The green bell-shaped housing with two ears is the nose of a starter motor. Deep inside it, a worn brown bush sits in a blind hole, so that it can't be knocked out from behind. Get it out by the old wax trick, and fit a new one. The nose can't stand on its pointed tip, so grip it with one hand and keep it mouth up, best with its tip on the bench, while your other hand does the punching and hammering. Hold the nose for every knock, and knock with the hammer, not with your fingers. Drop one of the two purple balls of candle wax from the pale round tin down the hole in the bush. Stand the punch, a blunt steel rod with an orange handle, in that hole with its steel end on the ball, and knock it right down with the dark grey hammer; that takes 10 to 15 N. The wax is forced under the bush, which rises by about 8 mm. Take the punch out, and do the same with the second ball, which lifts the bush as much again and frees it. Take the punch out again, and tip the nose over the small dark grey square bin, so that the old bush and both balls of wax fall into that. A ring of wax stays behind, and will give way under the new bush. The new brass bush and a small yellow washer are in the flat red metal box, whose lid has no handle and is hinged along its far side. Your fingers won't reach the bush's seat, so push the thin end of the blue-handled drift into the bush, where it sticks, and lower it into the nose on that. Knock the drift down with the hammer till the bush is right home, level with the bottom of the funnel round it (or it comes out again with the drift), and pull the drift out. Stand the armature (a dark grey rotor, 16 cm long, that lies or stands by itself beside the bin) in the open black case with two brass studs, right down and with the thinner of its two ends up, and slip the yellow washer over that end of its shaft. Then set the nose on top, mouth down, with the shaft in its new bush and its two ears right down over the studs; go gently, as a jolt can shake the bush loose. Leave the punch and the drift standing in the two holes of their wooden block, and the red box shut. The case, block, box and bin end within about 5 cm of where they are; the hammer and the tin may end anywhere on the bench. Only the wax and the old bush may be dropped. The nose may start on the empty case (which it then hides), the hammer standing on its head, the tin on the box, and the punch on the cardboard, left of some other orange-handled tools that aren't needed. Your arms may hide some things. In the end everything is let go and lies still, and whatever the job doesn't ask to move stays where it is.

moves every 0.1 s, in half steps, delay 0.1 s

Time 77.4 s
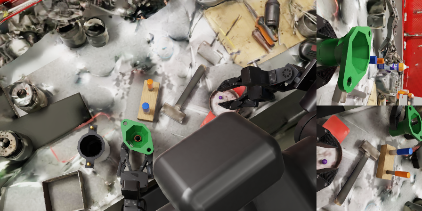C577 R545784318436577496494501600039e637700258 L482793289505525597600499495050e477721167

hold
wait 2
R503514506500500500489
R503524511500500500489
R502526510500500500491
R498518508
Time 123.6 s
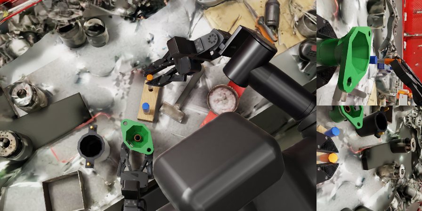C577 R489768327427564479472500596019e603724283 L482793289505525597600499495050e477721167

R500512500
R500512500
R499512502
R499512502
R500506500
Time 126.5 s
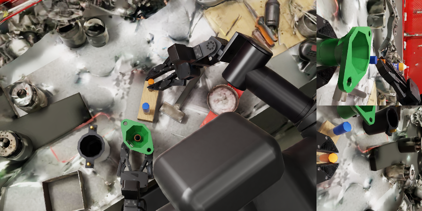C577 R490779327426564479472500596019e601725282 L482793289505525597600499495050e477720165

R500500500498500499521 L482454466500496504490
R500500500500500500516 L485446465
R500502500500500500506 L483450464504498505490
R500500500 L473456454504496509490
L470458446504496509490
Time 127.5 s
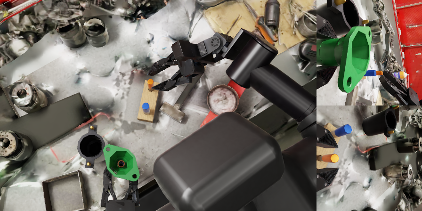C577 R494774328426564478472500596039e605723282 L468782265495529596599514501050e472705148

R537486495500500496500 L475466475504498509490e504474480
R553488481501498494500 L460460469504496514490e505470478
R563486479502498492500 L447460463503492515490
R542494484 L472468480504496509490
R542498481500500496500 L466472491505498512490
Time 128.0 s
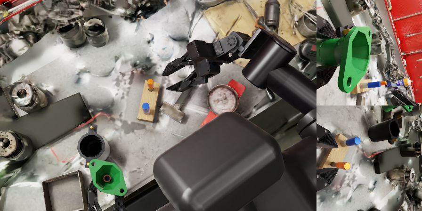C577 R505771325430568479471500596039e614719279 L458779256488530595597524505050e471698143

R557502474501500494500 L446468494506496519490
R568504470503500490500 L432470491506494523490
R543504480501500494500 L462476498504498514490
R543506480501498494500 L461482509504498514490
R557508474502498492500 L444484516505498521490
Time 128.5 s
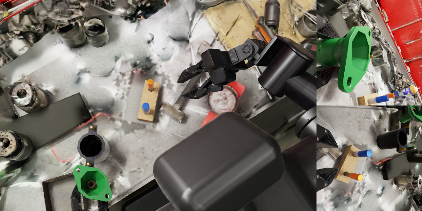C577 R517771320433571479470500595039e624713273 L446777253480528594592539508050e469697143

R566512469502500492500 L431484520506496526490
R567516468502500492500 L432490518506498526490
R569520469503498490500 L433496512507500524490
R568522470503498490500 L431496511507500524490
R566524469501498489500 L443492506505500525490e491524520
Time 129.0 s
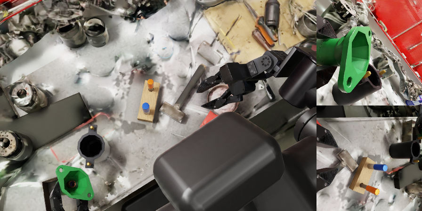C577 R533775312438576480469499595039e633705265 L427779253472523593580559510050e466701147

R567528468501500489500 L454486501505502525490e497518514
R563526470502500492500 L462486495506500523490
R564530469502498492500 L467484498503500524490
R565536471500500491500 L476482498503502524490
R563536470500500491500 L479482498503502524490
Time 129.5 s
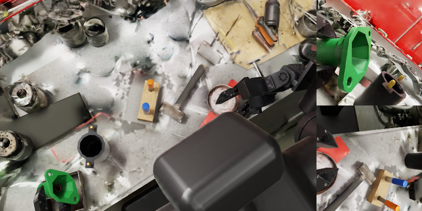C577 R548782305444581481468500595039e638698257 L417780249468517593564577508050e464705149

R539520482501500494500 L475482496501502528490
R515508492 L470480493500502534490
L470480493499502536490
L472480494499502536490
L475478496501502537490
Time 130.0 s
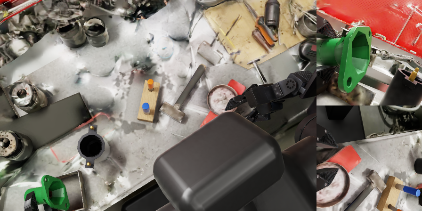C577 R552784303446582481468500595039e640695255 L410779245464512593540592504050e463705150

L480476496499500536490
L487476500500500534490
L495476502500502534490
L499478506500502534490
L501474507500502534490
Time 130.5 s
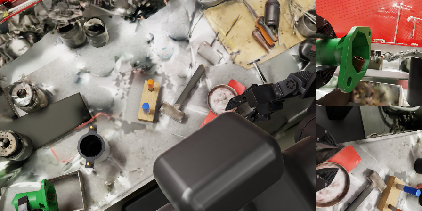C577 R553784303446582482468500595039e640695255 L404775242462502592502600499050e465706150

L506476510500502534490
L508476511499502536490
L510480510500502534490
L511478513500502534490
L516482513498502533490
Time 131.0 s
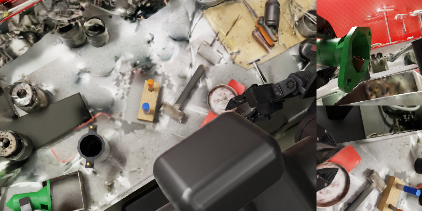C577 R553784303446582482468500595039e640695255 L405772241464494593468594494050e469707151

L518482514500502534490
L519482515500502534490
L518486514498500533490
L518488512499500531490
L518490512499502527490
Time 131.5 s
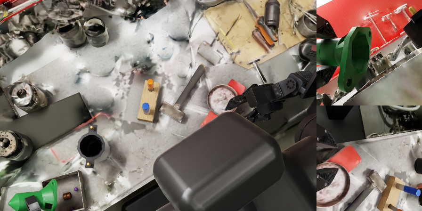C577 R553784303446582482468500595039e640695255 L408769242467486593438578490050e474711154

L514492512500502521490
L514490512501502519490
L516492513500500521490
L517492511499500522490
L510494510501502512490e495504504
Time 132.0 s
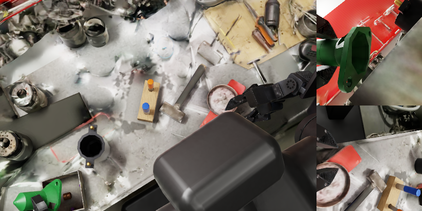C577 R553784303446582482468500595039e640695255 L411768243471482594422562488050e476713156

L504496509e491500500
L505496512
L504498509
L504496509
L504496509
L504496509
L504496509
L504496509
L504496509
L504496509
L505496507
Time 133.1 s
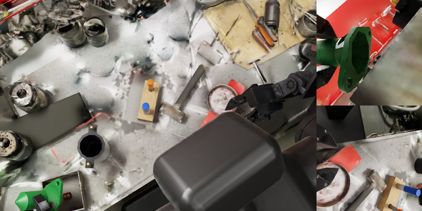C577 R553784303446582482468500595039e640695255 L411768243472481594422561489050e475713157

L503498504
hold
hold
R495514509500500500491 L524494502500500482490
R490528519500500500491 L546488502502500467490
R491534513499500502493 L563488497502504462490
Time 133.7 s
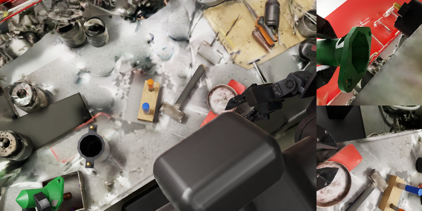C577 R552787304447583482468500595033e639696256 L415766245470483594429570490050e477710153

R493536505 L560490493501502460490
R498524499 L558490497500502462490
R496506498 L559490500500504462490
R496498500 L556492501500504462490e499454468
L555494502502502462490e497456471
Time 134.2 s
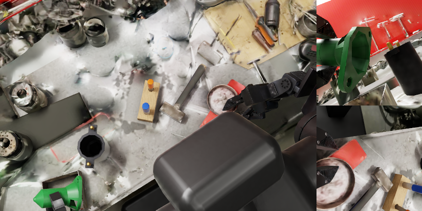C577 R552792305446582482468500595030e638699258 L428763245467493594458591492050e482699144

L558498506500504462490
L556498509500504462490
L552496509502502462490
L551500511502502462490
L550502513502504462490
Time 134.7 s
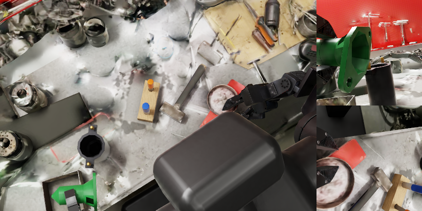C577 R551792305446582482468500595030e637699258 L441763247467503594492599494050e481691140

L549502515502504462490
L547504518500502462490
L546504520500502462490
L547504523502504462490
L545508522504504463490
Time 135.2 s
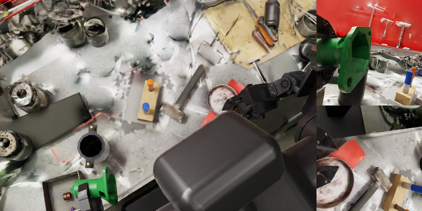C577 R551792305446582482468500595030e637699258 L452764252472513595527596495050e480689139

L543508525504502463490
L541510529502502462490
L542510532503502461490
L539512532504504463490
L538514534504504463490
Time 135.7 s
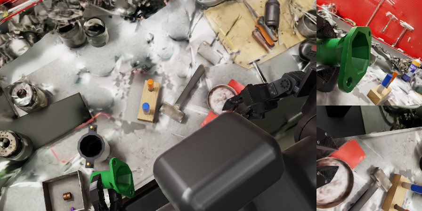C577 R551792305446582482468500595030e637699258 L462768259479521595559581496050e479692140

L537516538504502463490
L536516539504502463490
L536518539504502463490
L535520541504502463490
L533520545505502462490
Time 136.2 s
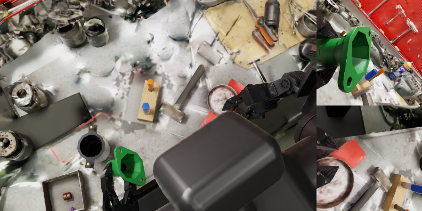C577 R551792305446582482468500595030e637699258 L470774267487525596583556496050e477700145

L531520548505504462490
L531522548504504463490
L530524550504502463490
L529526552504502463490
L528524554505502464490
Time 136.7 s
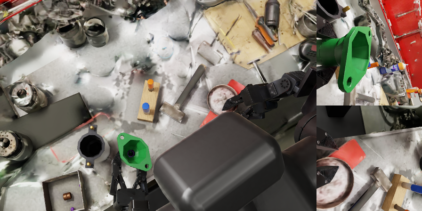C577 R551792305446582482468500595030e637699258 L478782278498527596597523496050e477710153

L523522551505502469490
L516514538504502480490
L511512526503500486490
L512516520502500488490
L511516517503502490490
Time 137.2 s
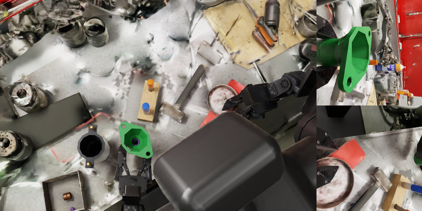C577 R551792305446582482468500595030e637699258 L481788286503525597600504496050e478717161

L507512517503502490490
L505510512
L505506507
L505506503
L504506502e488506510
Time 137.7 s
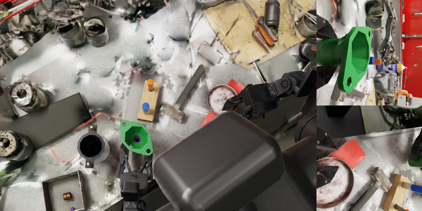C577 R551792305446582482468500595030e637699258 L482791288505525597600499495050e478720165

L503506504e485506510
L503508504
L503502504
hold
hold
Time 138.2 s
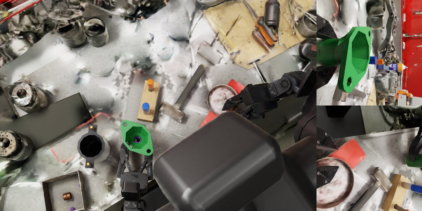C577 R551792305446582482468500595030e637699258 L482793288505524597600499495050e476721167

hold
hold
R500500500500500500470
R500500500500500500470
R500500500500500500480
hold
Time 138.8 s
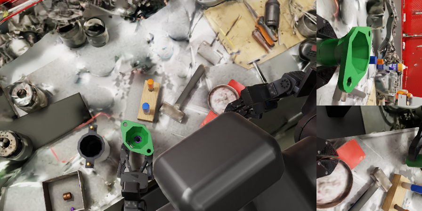C577 R551792305446582482468500595005e637699258 L482793288505524597600499495050e477722167

hold
hold
R484478514
R464454529
R447460544
R441482550
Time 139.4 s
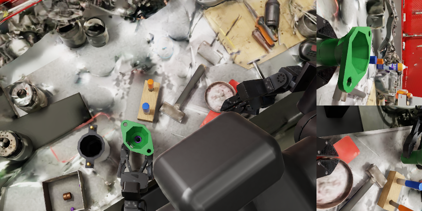C577 R546786310446582481469501595004e635702262 L482793288505524597600499495050e477722167

R442494546
R442500549
R441504550
R442504549
R442510546
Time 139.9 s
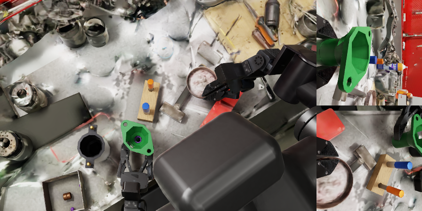C577 R531787320446582481468501595004e626711273 L482793288505524597600499495050e477722167

R442516549
R443516547
R445518548
R444524545
R448524543
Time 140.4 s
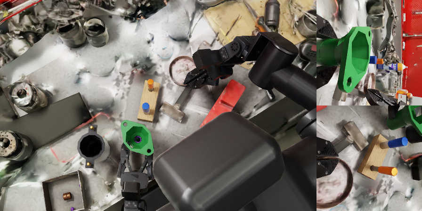C577 R518792331446582481468501595004e614718283 L482793288505524597600499495050e477722167

R468512526
R475512521
R478520520
R476520519
R481516519
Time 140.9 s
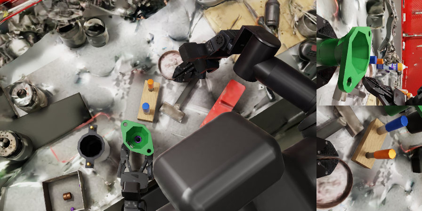C577 R511796336446582481468501595004e606721288 L482793288505524597600499495050e477722167

R483514516
R489510512
R494510506
R498512504
R499514502
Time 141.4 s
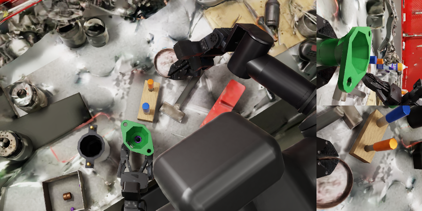C577 R508800339446582481468501595004e601722290 L482793288505524597600499495050e477722167

R500512504
R500512504
R501510503
R500506500
hold
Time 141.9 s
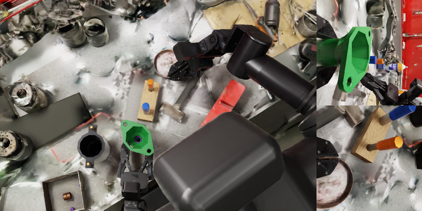C577 R508802339446582481468501595004e601722291 L482793288505524597600499495050e477722167

hold
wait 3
R500500500500500500540
R500500500500500500540
R500500500500500500540
R500500500500500500540
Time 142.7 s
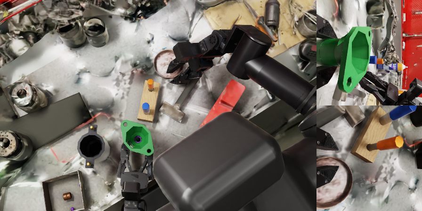C577 R508802339446582481468500595041e601722291 L482793288505524597600499495050e477722167

R504464497500496500530
R509430496499492502519
R524438490500480504507
R541464479500470504500
R551482473497466505500
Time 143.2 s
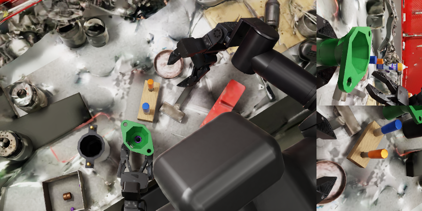C577 R511791335447580473454500589071e606719293 L482793288505524597600499495050e477722167

R553488474495466504500
R555492473494468503500
R554492470494466503500
R563498468492468502500
R564500466489472503500
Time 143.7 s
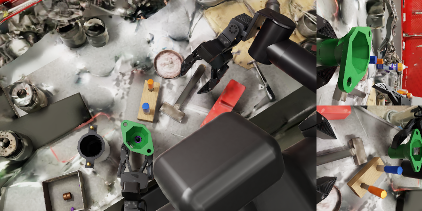C577 R525788326455575452428501570071e611714297 L482793288505524597600499495050e477722167

R546504477491482500500
R544504476491486500500
R552500466489484503500
R558506467490486502500
R538506480493492501500
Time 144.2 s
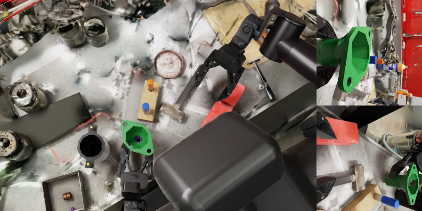C577 R537789318462570439418505557071e612712299 L482793288505524597600499495050e477722167

R530502482496496500500
R531500480495498502500e521480507
R531500480495498502500e520480509
R531502485
R520500488496498500500
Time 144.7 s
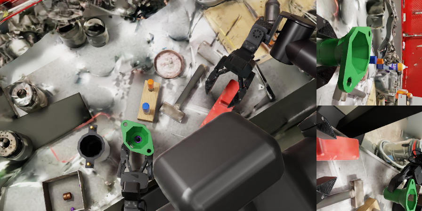C577 R544789313463567436417506555071e616709299 L482793288505524597600499495050e477722167

R517500489
R513500493
R513498493497500501500
R513498493e508486511
R514500494497500501500e510484512
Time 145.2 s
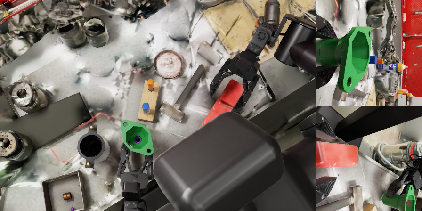C577 R547789311462565434416506554071e617709299 L482793288505524597600499495050e477722167

R514500494
R505500498
hold
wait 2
R485502476
R469508452
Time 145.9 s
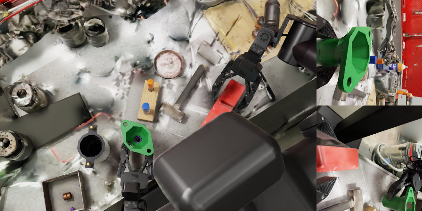C577 R547789309462565434416506554071e618707299 L482793288505524597600499495050e477722167

R469508443
R474510450
R478510461
R482510466
R486508472
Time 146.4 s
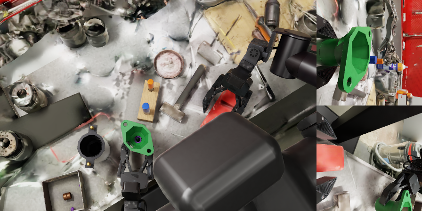C577 R540791298462565433416507554071e620708296 L482793288505524597600499495050e477722167

R487506477
R491504486
R497508494
R497512496
R499514497
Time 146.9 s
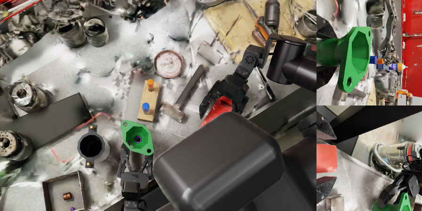C577 R539793295463564433416507554071e619709295 L482793288505524597600499495050e477722167

R498514499
R498514499
R497512501
R499508502
hold
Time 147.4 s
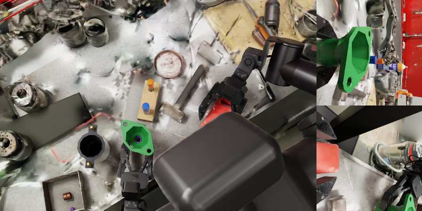C577 R538796295463564433416507554071e618711294 L482793288505524597600499495050e477722167

hold
hold
hold
R498500499500502500483
R500500500500502500483
R501500498500500500487
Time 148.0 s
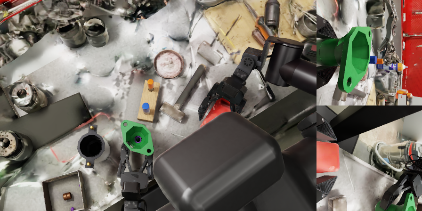C577 R538796295462564433416507554059e617711294 L482793288505524597600499495050e477722167

R502500501500500500495
hold
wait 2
R499496502491500486506
R499492502483500473500
R494492503480500469500
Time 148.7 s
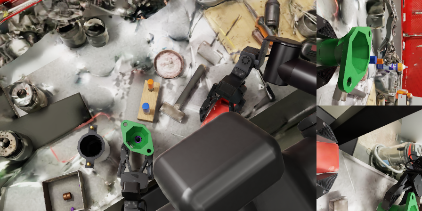C577 R538796295468563429418519554059e615712296 L482793288505524597600499495050e477722167

R494492503480500469500
R491492504480500469500
R491492504480500469500
R491492504481500472500
R490494506483500473500e456496540
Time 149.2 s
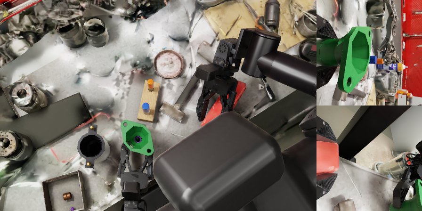C577 R537794296485555418428551547060e606714301 L482793288505524597600499495050e477722167

R491496504485500476500e460490542
R496498507490498481500
R496498507491498484500
R495498504489500483500
R495500504490500481500e462490529
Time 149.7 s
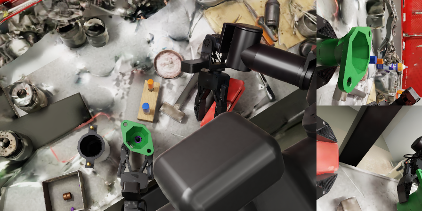C577 R536793296494547412437567540060e597714307 L482793288505524597600499495050e477722167

R495500504490500481500e462486532
R497502505492498482500
R496502507492500482500
R496502507492500482500
R497502505490500481500e447484526
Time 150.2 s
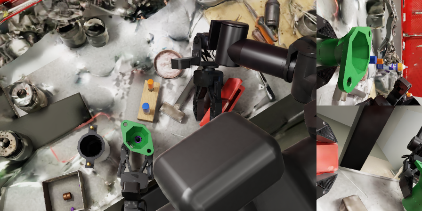C577 R535792297501536407450581531059e586713312 L482793288505524597600499495050e477722167

R499504506495500488500
R502506505
R503506504
R504506502
R501506503
